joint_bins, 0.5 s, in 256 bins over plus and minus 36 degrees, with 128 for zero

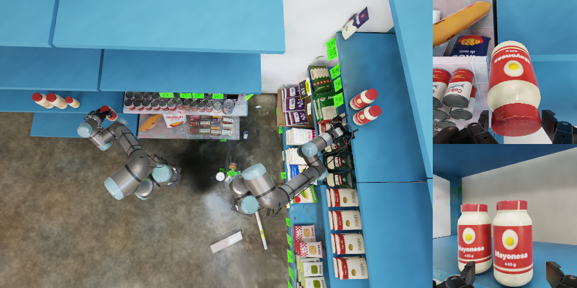R joints 49 -84 105 -201 -88 -180, 605 -641 468, 77 -63 -1, -63 -77 1, 88. L joints 151 -87 120 -157 -116 33, 261 811 162, 63 24 -74, -34 94 1, 69. Camera -18 -3 1656, 21 2 -98, 33 -94 5

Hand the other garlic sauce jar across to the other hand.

128 128 128 128 128 128 255 128 128 128 128 128 128 86
